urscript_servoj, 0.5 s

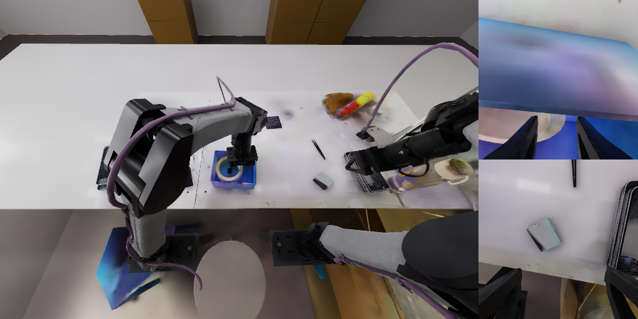R joints -43 86 72 -72 -8 -53, 217 -398 161, 16 4 -99, 19 -98 -1, 72. L joints -41 123 94 -71 9 -44, 260 -29 53, -23 -1 -97, 7 -100 -1, 34. Camera 53 -6 550, 44 -3 -90, -3 -100 2
servoj([-0.7491, 1.4995, 1.2617, -1.2483, -0.1437, -0.9321]) # right
rq_move(50) # right
servoj([-0.7128, 2.1539, 1.6391, -1.2308, 0.1564, -0.7675]) # left
rq_move(158) # left

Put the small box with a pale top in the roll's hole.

servoj([-0.6754, 1.4970, 0.9589, -0.9903, -0.1396, -1.2539]) # right
servoj([-0.7231, 1.9904, 1.7621, -1.4407, 0.0569, -0.6353]) # left
rq_move(157) # left
